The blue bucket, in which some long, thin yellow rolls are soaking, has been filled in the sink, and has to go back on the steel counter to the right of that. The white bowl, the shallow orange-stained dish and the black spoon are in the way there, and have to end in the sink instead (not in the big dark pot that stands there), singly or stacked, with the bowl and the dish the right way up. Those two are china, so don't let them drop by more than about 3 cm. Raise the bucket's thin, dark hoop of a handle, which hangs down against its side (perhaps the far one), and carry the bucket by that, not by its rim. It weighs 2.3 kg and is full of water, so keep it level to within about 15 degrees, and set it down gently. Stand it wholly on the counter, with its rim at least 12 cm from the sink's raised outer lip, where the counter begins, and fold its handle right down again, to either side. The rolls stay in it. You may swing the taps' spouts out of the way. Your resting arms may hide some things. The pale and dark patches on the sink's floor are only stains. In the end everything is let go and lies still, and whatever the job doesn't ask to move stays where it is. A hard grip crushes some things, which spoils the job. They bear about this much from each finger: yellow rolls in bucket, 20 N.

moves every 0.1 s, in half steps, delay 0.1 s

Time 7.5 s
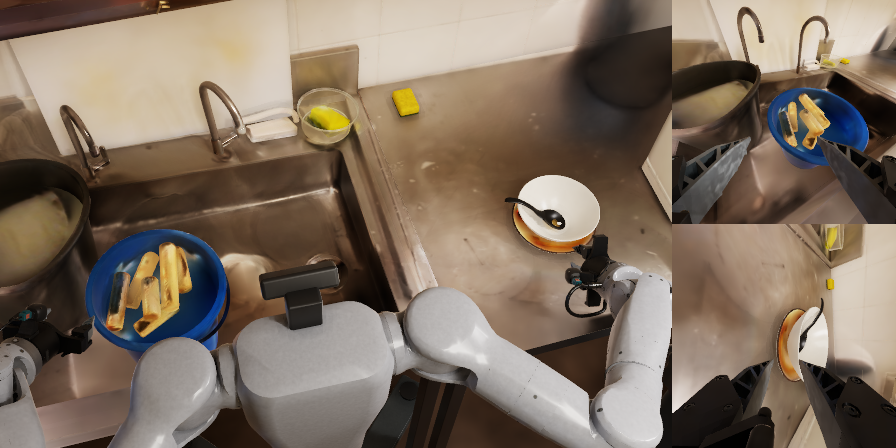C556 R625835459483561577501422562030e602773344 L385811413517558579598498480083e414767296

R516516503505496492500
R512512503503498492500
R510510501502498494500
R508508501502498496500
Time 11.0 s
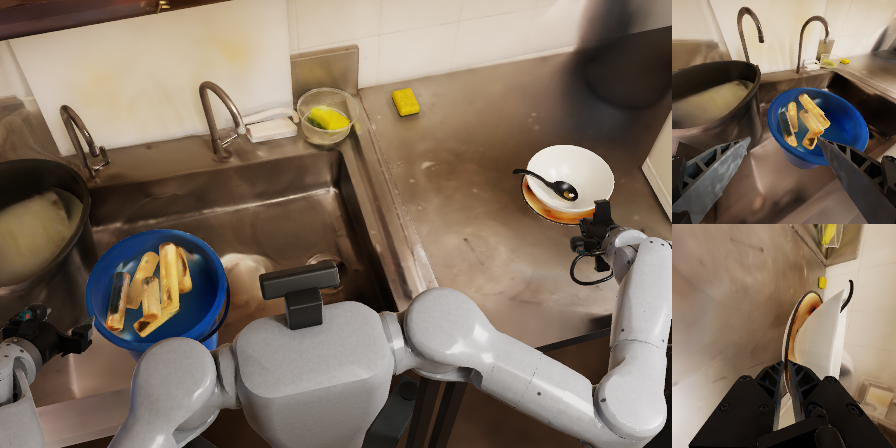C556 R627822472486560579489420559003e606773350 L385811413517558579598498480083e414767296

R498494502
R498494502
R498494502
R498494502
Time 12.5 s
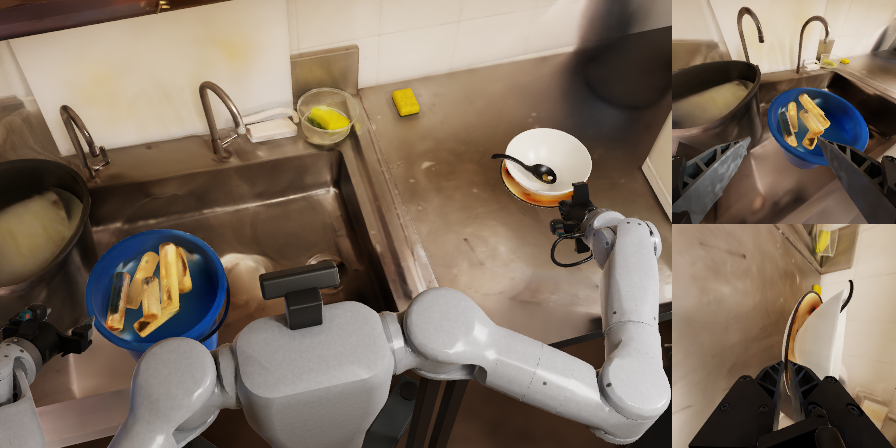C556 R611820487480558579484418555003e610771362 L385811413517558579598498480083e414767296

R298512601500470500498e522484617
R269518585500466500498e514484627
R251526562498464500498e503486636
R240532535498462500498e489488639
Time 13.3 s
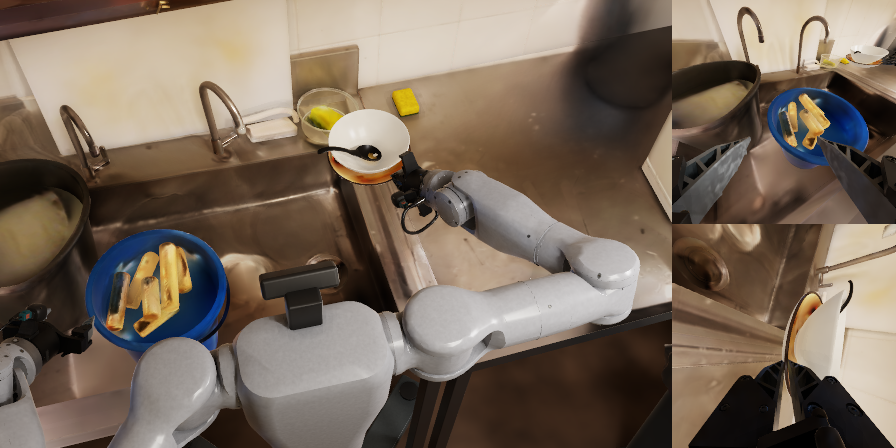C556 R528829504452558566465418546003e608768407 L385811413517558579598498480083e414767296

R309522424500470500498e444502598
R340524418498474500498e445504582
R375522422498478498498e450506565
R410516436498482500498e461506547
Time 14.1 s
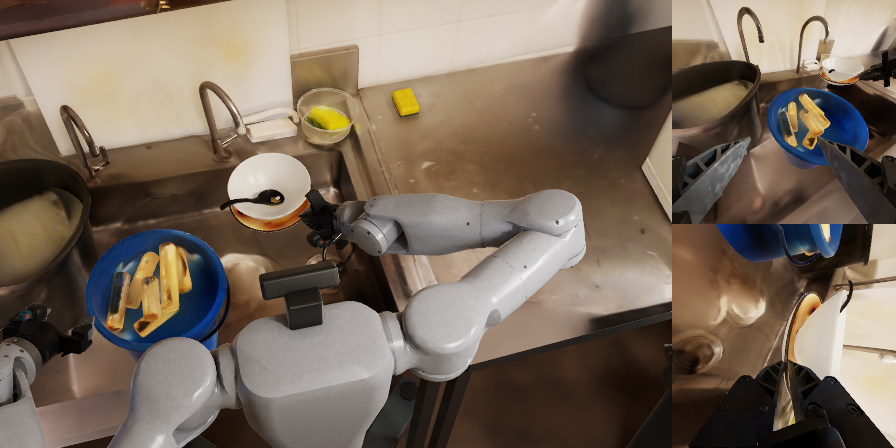C556 R484835484438559551455419538003e593769431 L385811413517558579598498480083e414767296

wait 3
R482526501
R466550506
R460560501
R458560501
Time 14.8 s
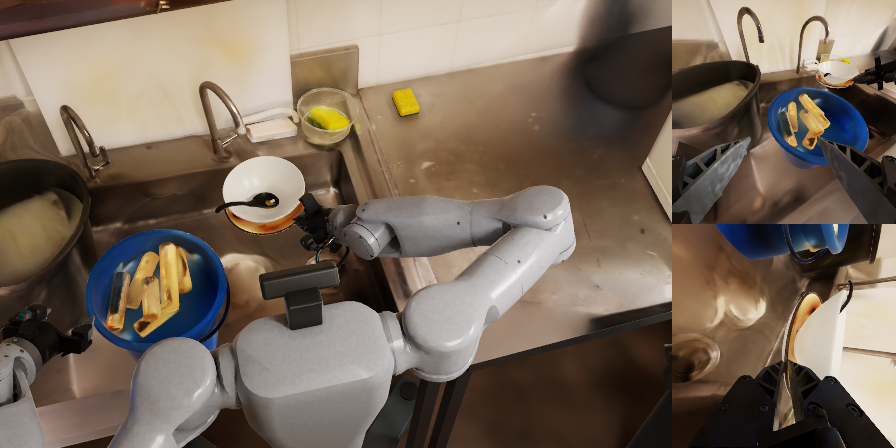C556 R480840486438559552455419538003e589771434 L385811413517558579598498480083e414767296

R456560503
R458558503
R458560501
R458564503
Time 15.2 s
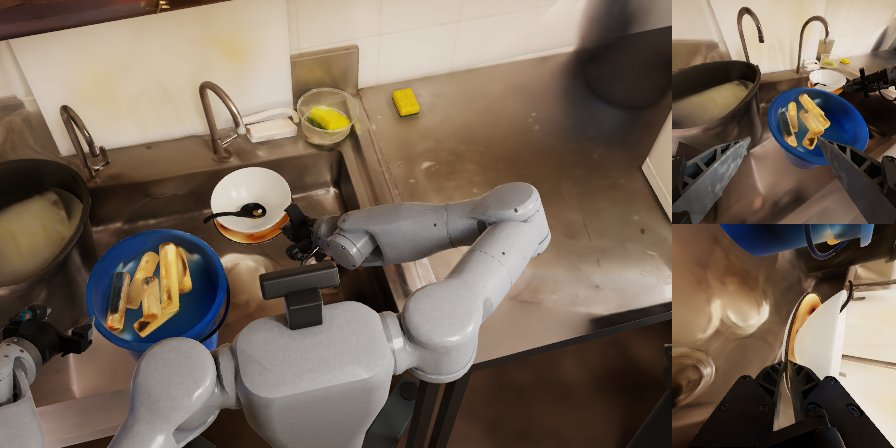C556 R472851487438559552455419538003e580777440 L385811413517558579598498480083e414767296

R460560501
R466562500
R468566500
R474566500
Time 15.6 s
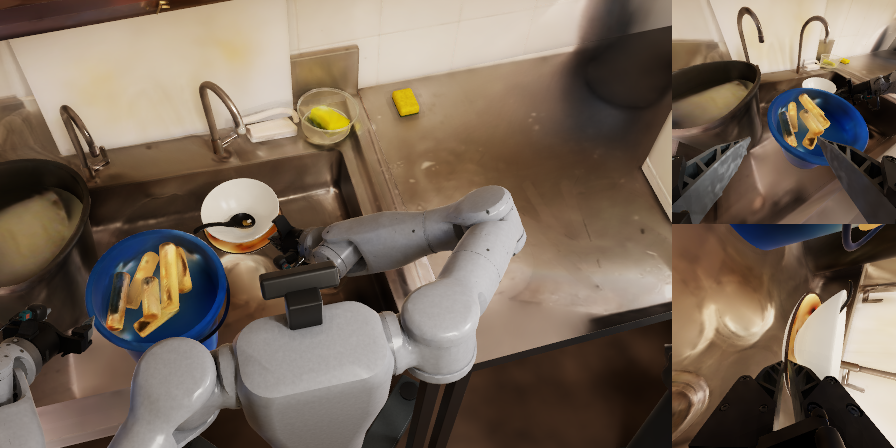C556 R464865489438559552455419538003e570785443 L385811413517558579598498480083e414767296

R482566495
R492562497
R498556496
R498546496
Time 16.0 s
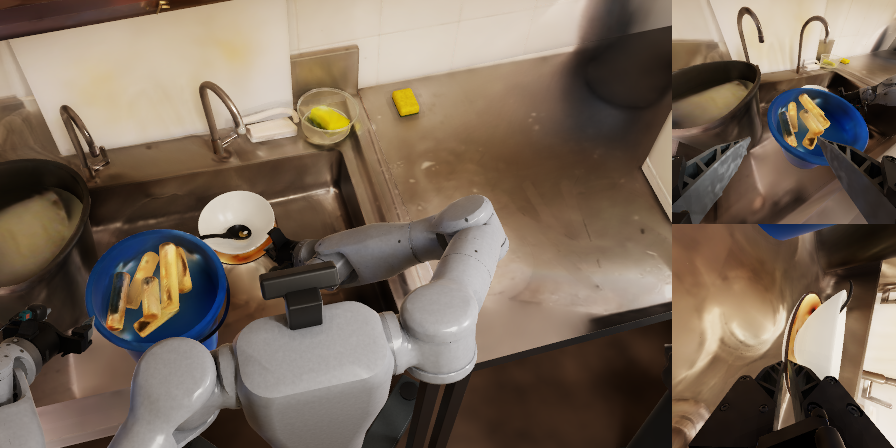C556 R462876489438559551455419538003e565791444 L385811413517558579598498480083e414767296

R496528496
R498522496
R498520496
R500522496
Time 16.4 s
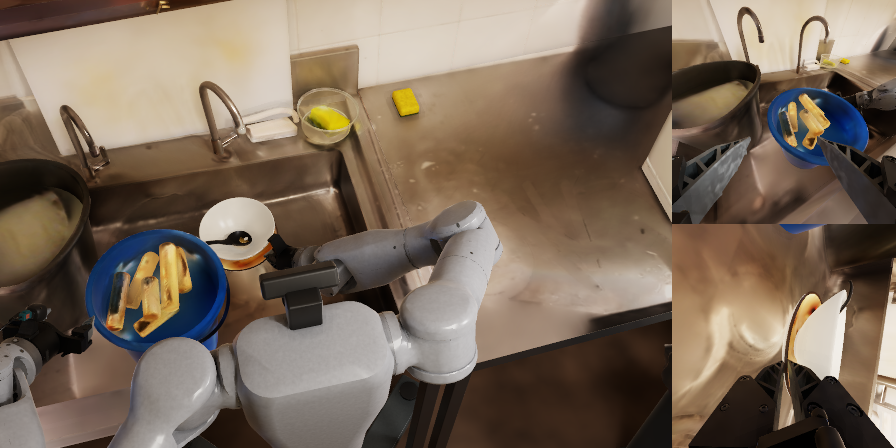C556 R462881489438559552455419538003e563795443 L385811413517558579598498480083e414767296

R498520496
R498514498
R498512498
R498512498
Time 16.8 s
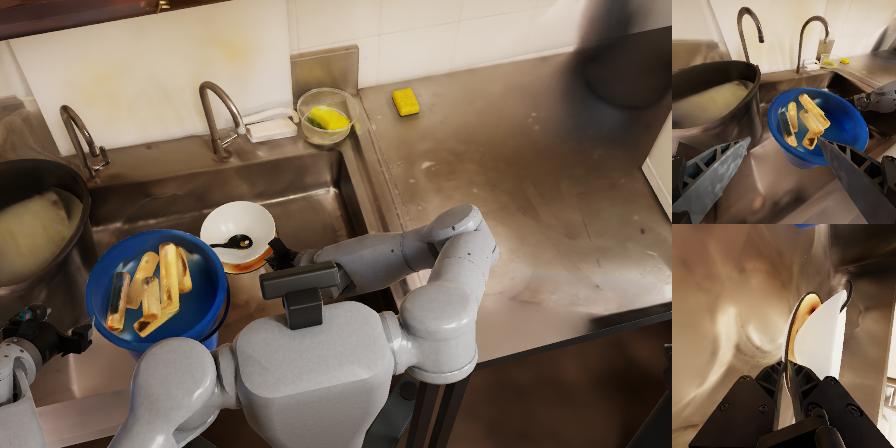C556 R462884488438559551455419538003e561796443 L385811413517558579598498480083e414767296

R498512496
R500512496
R500508496
R500506498500500500516
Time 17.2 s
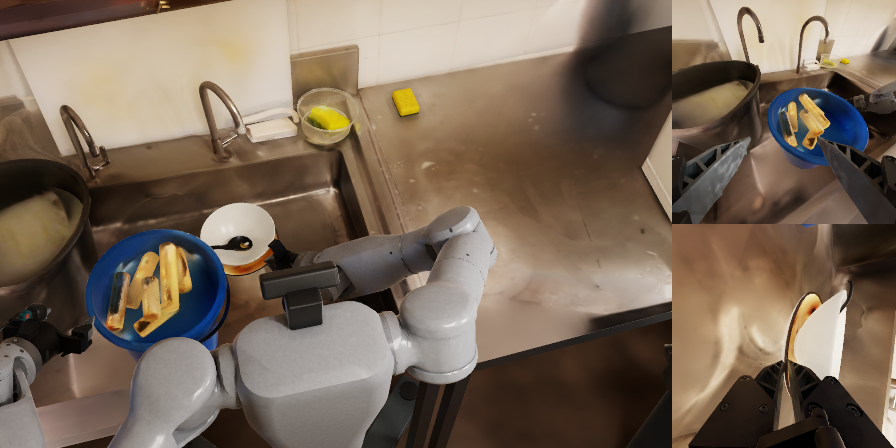C556 R462886488438559552455419538003e561797442 L385811413517558579598498480083e414767296

R500506498500500500516
R500506496500500498512
R502506496
R502506494
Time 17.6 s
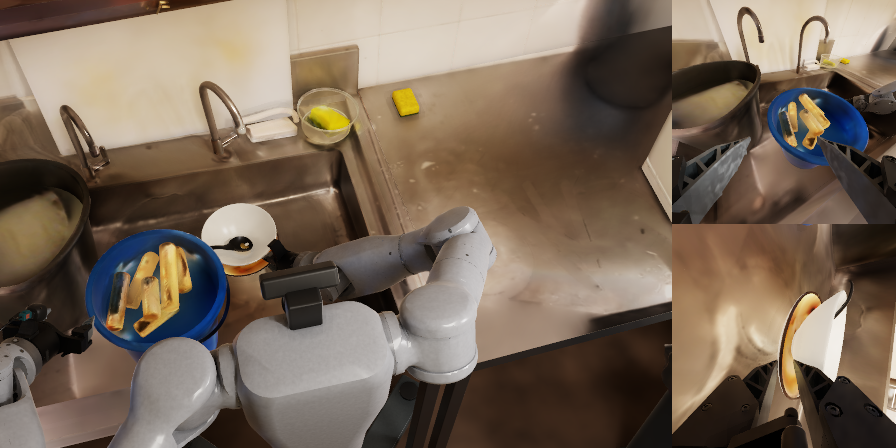C556 R462886489438558552455419537017e560797442 L385811413517558579598498480083e414767296

R502504496
R502504496
R502504496
hold
hold
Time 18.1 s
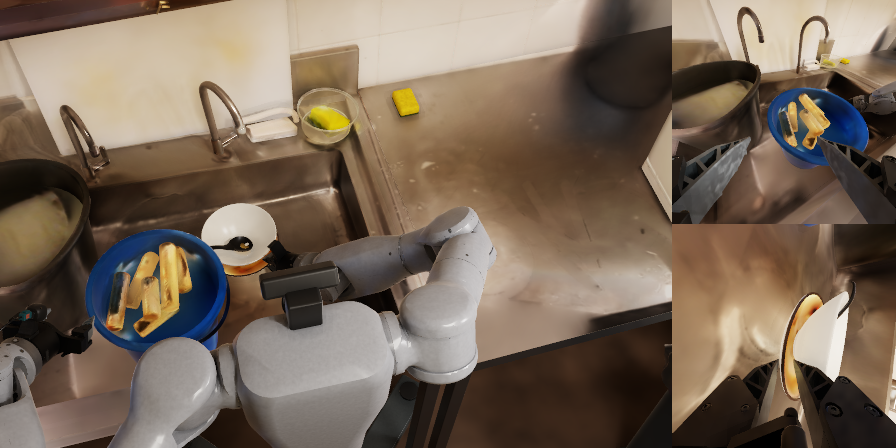C556 R462886488438559552455419538017e561797442 L385811413517558579598498480083e414767296

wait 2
R517482485
R534462472500498500500
R540438473500488502508
R539424479500478500508
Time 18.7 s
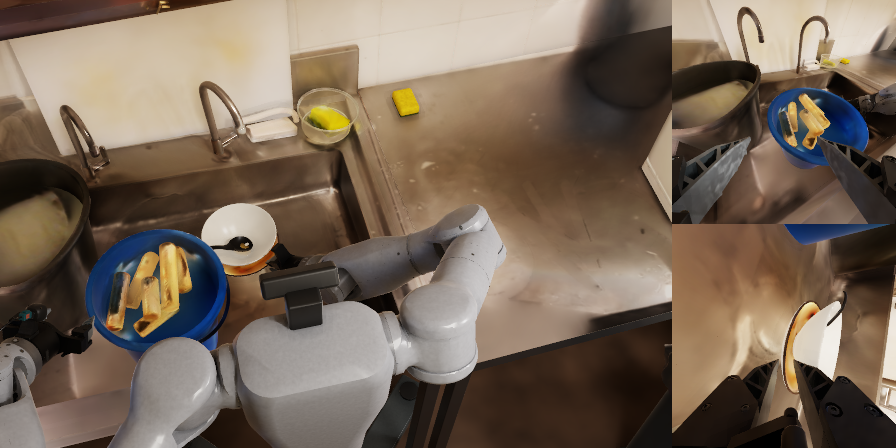C556 R465882483436559549454419537019e566794442 L385811413517558579598498480083e414767296

R521418487502472502515
R507416488504470506511
R497424486505468508516
R493430484505468508511
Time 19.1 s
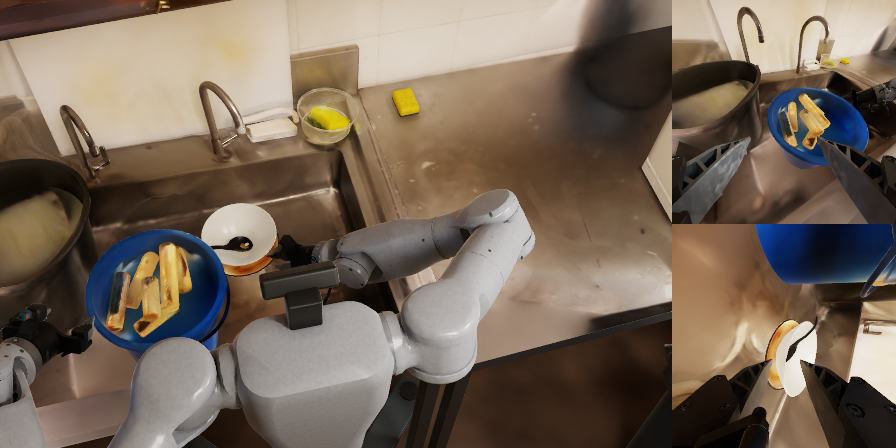C556 R467865476424557532449418524038e576782441 L385811413517558579598498480083e414767296

R489432485505468510516
R485434481503468510511
R485436483503468510516
R483434483505468510511
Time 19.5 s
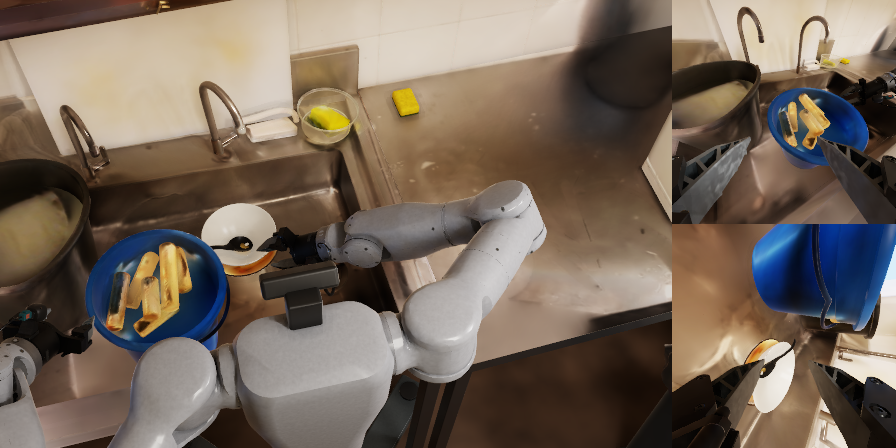C556 R463852470415551512450414510058e579776441 L385811413517558579598498480083e414767296

R481436487505470510515
R477438483505468510510
R471446480505466508512
R466450476502466506508
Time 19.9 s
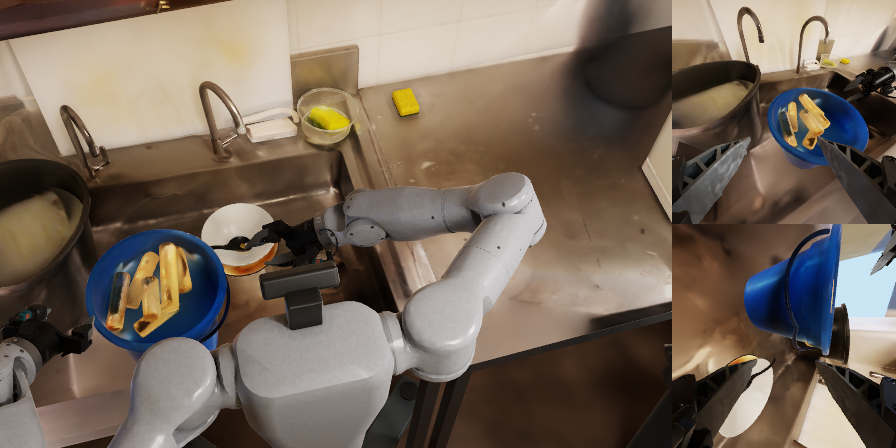C556 R459841464411546491454411497075e577772443 L385811413517558579598498480083e414767296

R471464484502476504508
R477478491502484502505
R484488493502488502500
R486488497502492502500
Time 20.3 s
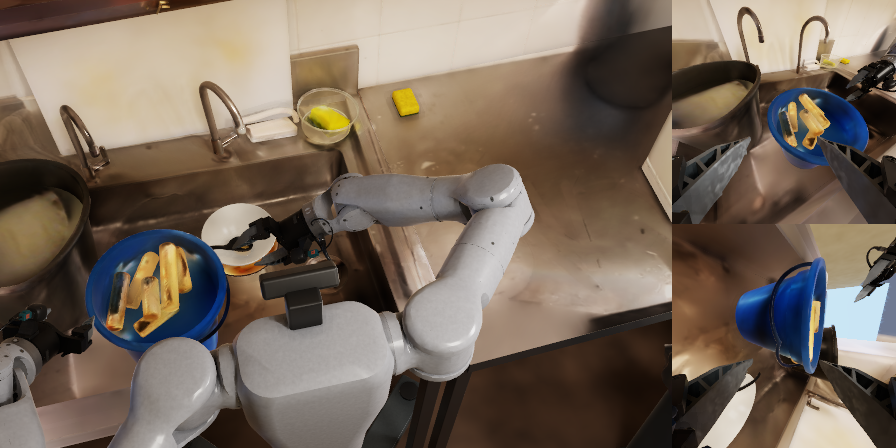C556 R455837461413545479457410490082e573770445 L385811413517558579598498480083e414767296

R488490497500494502500
R490490497500494502500
R490490499500494500500
R490490499500494500500
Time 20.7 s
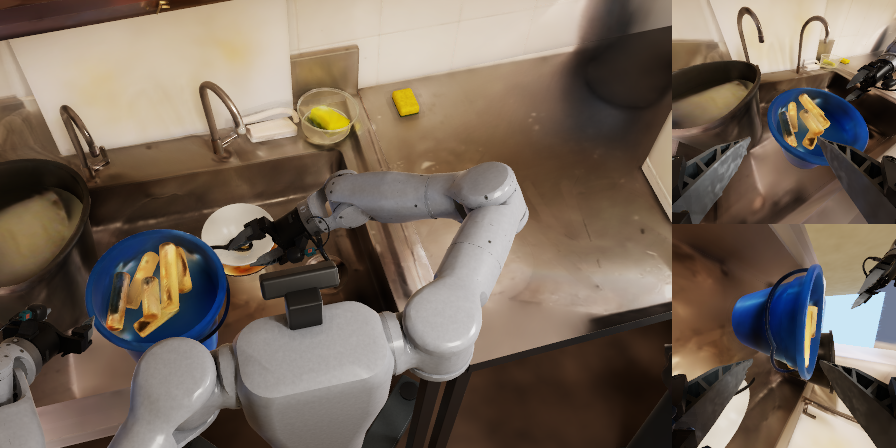C556 R453836459414544475457410489082e570770446 L385811413517558579598498480083e414767296

R490490499502494502500
R494492500
R496494504
R498496504
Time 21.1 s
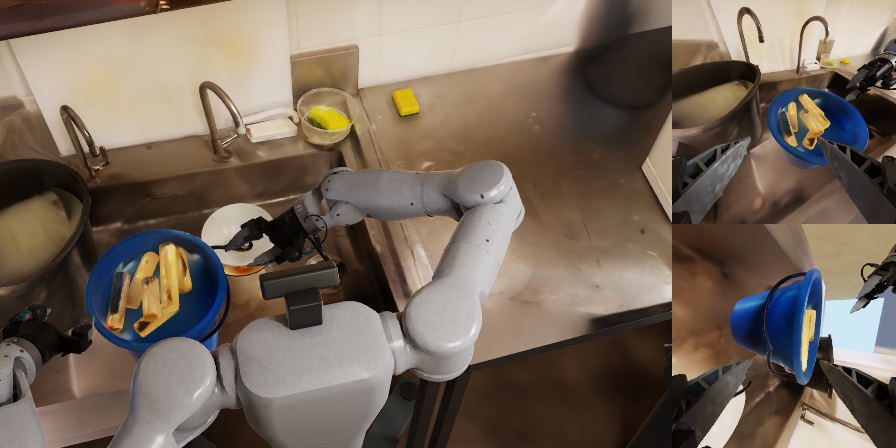C556 R452835459415544473458410487082e569770447 L385811413517558579598498480083e414767296

R498494504
R498496502
hold
hold
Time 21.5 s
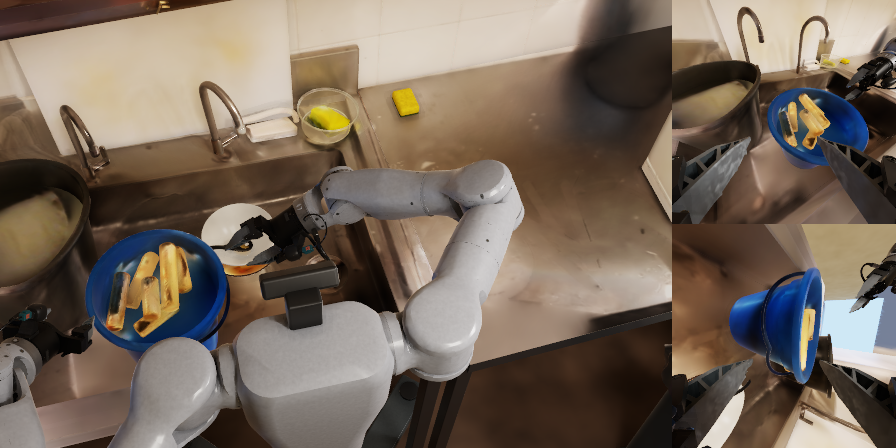C556 R452835459414544473458410487082e568770447 L385811413517558579598498480083e414767296

hold
R484514495500504500500
R469530490
R463540480498504498500
R461538482
R461532480
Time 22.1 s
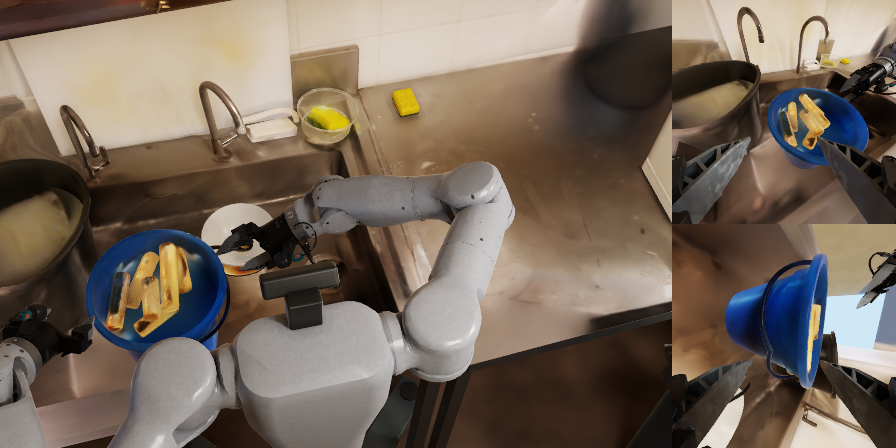C556 R446840458413544476458410488082e565773448 L385811413517558579598498480083e414767296

R461528480
R459518479
R456510477
R473484484
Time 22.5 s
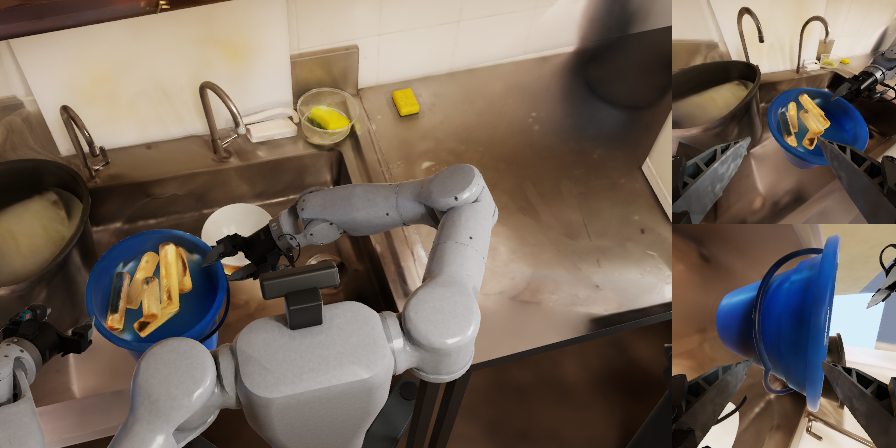C556 R437844454414544476457410488082e559775450 L385811413517558579598498480083e414767296

R492464493
R504448502502500498500
R508442505502500496500
R508446503504500494500
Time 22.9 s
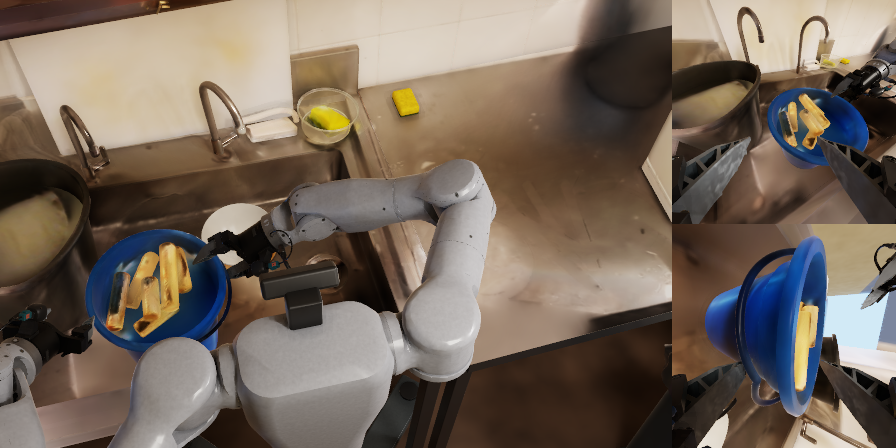C556 R437836454415547476455411488083e558771450 L385811413517558579598498480083e414767296

R504448504504500496500
R500450502502500496500
R496450500502500496500
R490452497504500496500
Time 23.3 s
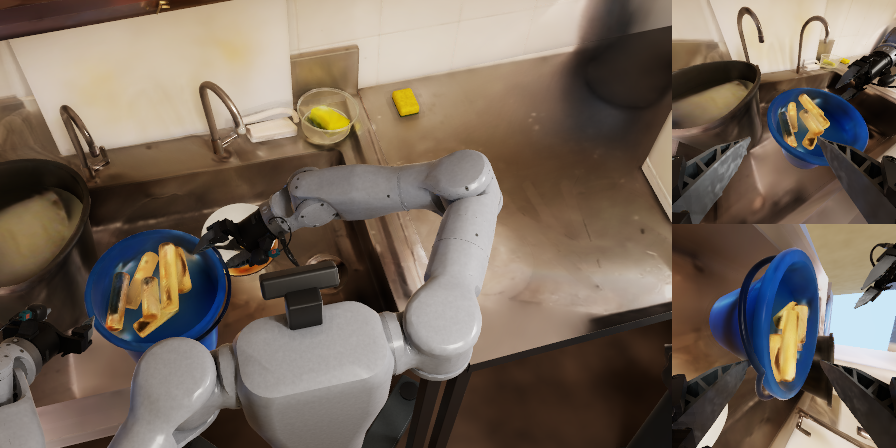C556 R438830454417551477450414487083e560766450 L385811413517558579598498480083e414767296

R486452493504500496500
R475452488502498496500
R469456480502496496500
R473462484504496504481
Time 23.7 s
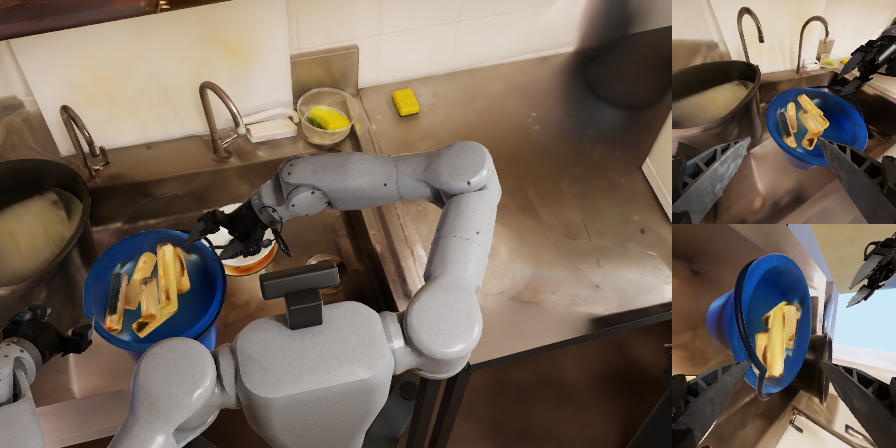C556 R435822453419555478447416487083e559760450 L385811413517558579598498480083e414767296

R477456487503496512481
R473462486503496514471
R469468484503498514480
R471484482501498512469
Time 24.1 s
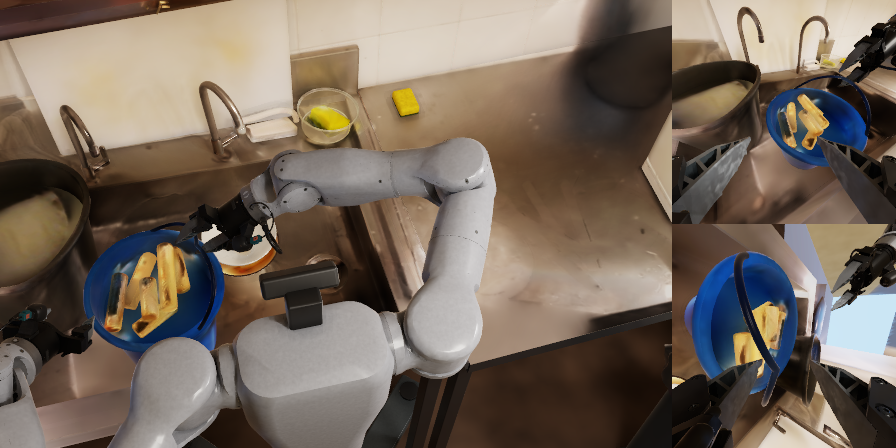C556 R430813451416549478453413483053e556759450 L385811413517558579598498480083e414767296

R481498483501496508478
R487504489500498504488
R488502495
R490502495500500504500
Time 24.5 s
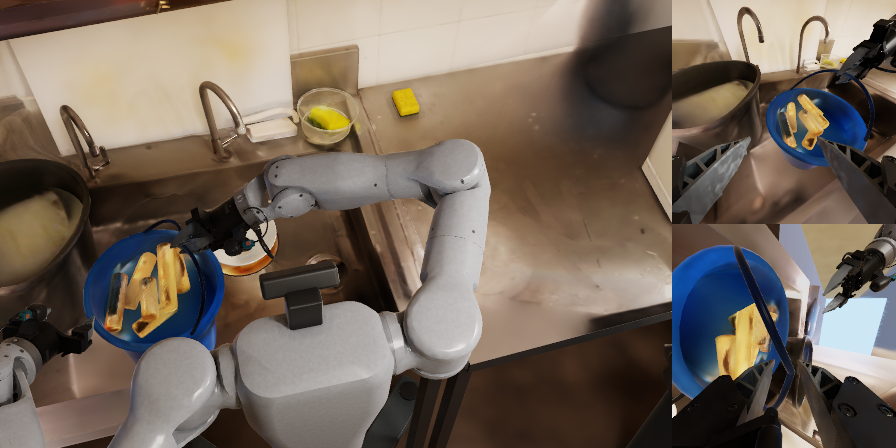C556 R426812449414545477458411482028e555760451 L385811413517558579598498480083e414767296

R490500495
R492502495500498502500
R490502497500498504500
R494502498500500502473
